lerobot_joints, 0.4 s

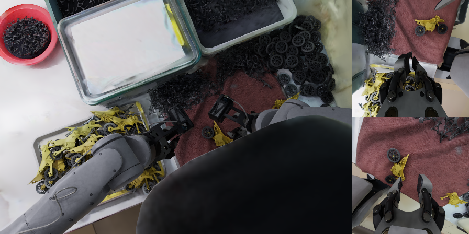R joints -79 -25 44 -135 -40 26 61, 225 -169 56, 20 26 -95, 56 -82 -10, 40. L joints 46 -47 -18 -120 42 -9 -55, 260 7 95, 7 -55 -83, -98 -20 5, 1. Camera 194 29 944, 14 -6 -99, -37 -93 0
{"right_j1.pos": -79.3, "right_j2.pos": -25.0, "right_j3.pos": 43.6, "right_j4.pos": -135.5, "right_j5.pos": -39.7, "right_j6.pos": 26.1, "right_j7.pos": 61.3, "right_grip.pos": 33, "left_j1.pos": 46.1, "left_j2.pos": -47.0, "left_j3.pos": -18.1, "left_j4.pos": -120.2, "left_j5.pos": 41.6, "left_j6.pos": -8.7, "left_j7.pos": -54.8, "left_grip.pos": 1}

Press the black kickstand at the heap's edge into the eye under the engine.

{"right_j1.pos": -79.8, "right_j2.pos": -14.5, "right_j3.pos": 46.8, "right_j4.pos": -135.4, "right_j5.pos": -35.6, "right_j6.pos": 26.3, "right_j7.pos": 56.2, "right_grip.pos": 33, "left_j1.pos": 49.1, "left_j2.pos": -54.1, "left_j3.pos": -13.7, "left_j4.pos": -122.2, "left_j5.pos": 49.8, "left_j6.pos": 2.6, "left_j7.pos": -58.9, "left_grip.pos": 0}
